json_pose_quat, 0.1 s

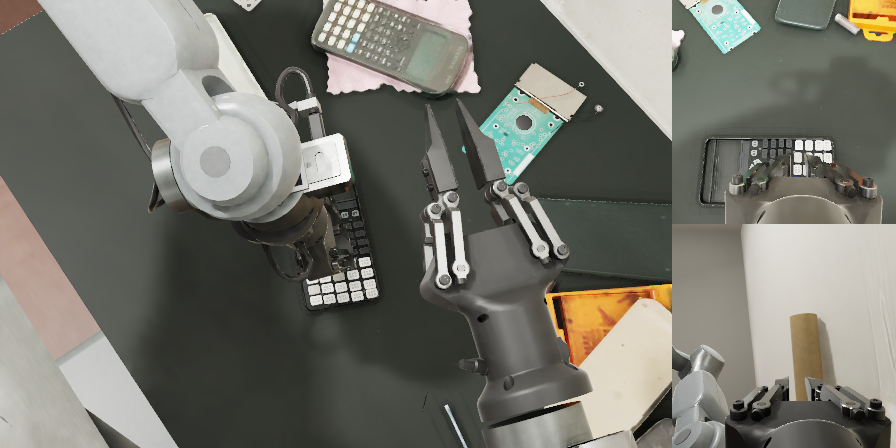R 366 -39 394, 34 93 15, 94 -32 -10, 21. L 337 20 26, 31 -14 -94, -41 -91 0, 18. Camera 143 -227 949, 21 29 -94, 81 -58 0
{"right": {"position": [0.366, -0.039, 0.394], "rotation": [0.467, -0.551, -0.347, -0.599], "gripper": 0.021}, "left": {"position": [0.337, 0.020, 0.026], "rotation": [0.036, 0.963, -0.208, 0.169], "gripper": 0.018}}

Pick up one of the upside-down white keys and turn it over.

{"right": {"rotation": [0.467, -0.551, -0.346, -0.599], "gripper": 0.020}, "left": {"position": [0.337, 0.020, 0.022], "rotation": [0.037, 0.963, -0.208, 0.169], "gripper": 0.013}}
